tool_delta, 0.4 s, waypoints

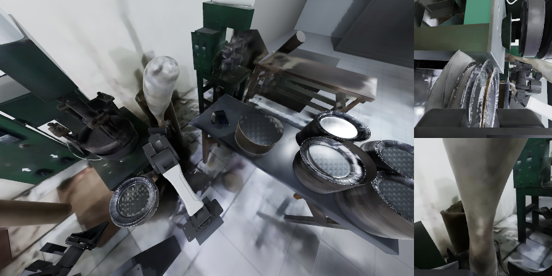R -322 644 517, -17 -3 99, 97 16 17, 74. L -485 692 -26, 15 29 95, 12 -96 27, 7. Camera 674, 0 82 57, 100 0 0

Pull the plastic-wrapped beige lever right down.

R500500500500500500501 L515500481500499502501
